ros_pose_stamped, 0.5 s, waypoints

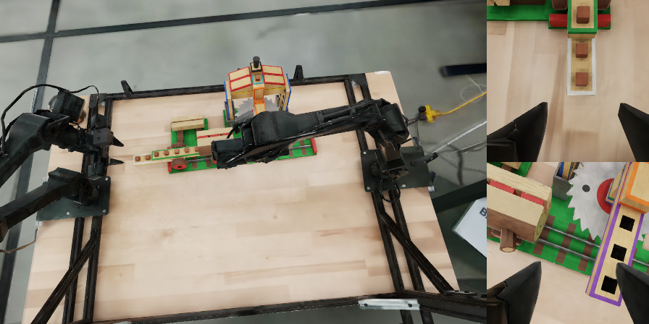R 62 -59 194, 51 7 -86, 37 -92 14, 53. L 103 341 104, 3 -50 -87, -100 -4 -1, 52. Camera -261 -15 890, 36 -2 -93, -9 -100 -2
right_pose: {position: {x: 0.0618, y: -0.0587, z: 0.1944}, orientation: {x: 0.944, y: 0.199, z: 0.264, w: 0.018}}
right_gripper: {position: 0.0526}
left_pose: {position: {x: 0.1030, y: 0.3413, z: 0.1039}, orientation: {x: 0.697, y: -0.668, z: 0.190, w: 0.177}}
left_gripper: {position: 0.0520}

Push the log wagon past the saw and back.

right_pose: {position: {x: 0.0588, y: -0.0981, z: 0.1840}, orientation: {x: 0.925, y: 0.025, z: 0.378, w: -0.005}}
right_gripper: {position: 0.0522}
left_pose: {position: {x: 0.1038, y: 0.3417, z: 0.1043}, orientation: {x: 0.698, y: -0.668, z: 0.192, w: 0.174}}
left_gripper: {position: 0.0533}
